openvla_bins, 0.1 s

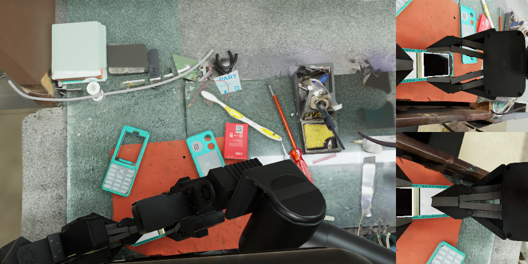R -48 148 860, -47 35 81, -32 -92 21, 39. L -105 167 853, 74 -9 67, 31 93 -21, 0. Camera 898, 0 -23 -97

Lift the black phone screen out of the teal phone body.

129 127 126 127 128 129 86 128 128 128 128 128 128 0
